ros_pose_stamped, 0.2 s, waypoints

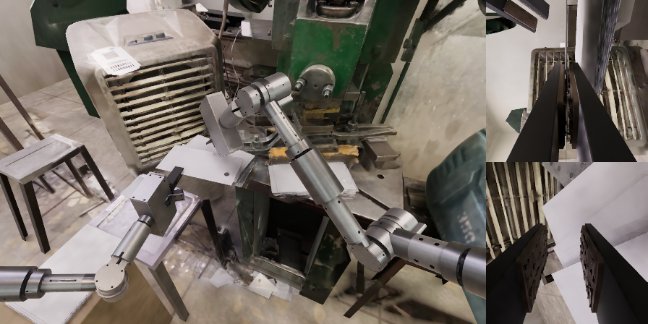R 660 99 129, 59 38 -71, -60 -37 -71, 22. L 556 182 83, 97 -25 2, 3 1 -100, 1. Base. Head 0 42. Camera 82 -2 544, 74 0 -67, -1 -100 0
right_pose: {position: {x: 0.6600, y: 0.0991, z: 0.1292}, orientation: {x: -0.808, y: 0.447, z: -0.181, w: 0.338}}
right_gripper: {position: 0.0225}
left_pose: {position: {x: 0.5557, y: 0.1817, z: 0.0826}, orientation: {x: -0.422, y: 0.557, z: -0.563, w: 0.441}}
left_gripper: {position: 0.0014}
base: {forward: 0.0000, left: 0.0000, turn_left: 0.000}
head: {pan: 0.000, tilt: 0.731}

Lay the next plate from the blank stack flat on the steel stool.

right_pose: {position: {x: 0.6601, y: 0.0990, z: 0.1292}, orientation: {x: -0.808, y: 0.448, z: -0.180, w: 0.338}}
right_gripper: {position: 0.0220}
left_pose: {position: {x: 0.5498, y: 0.1893, z: 0.0828}, orientation: {x: -0.421, y: 0.561, z: -0.562, w: 0.438}}
left_gripper: {position: 0.0000}
head: {pan: 0.000, tilt: 0.730}
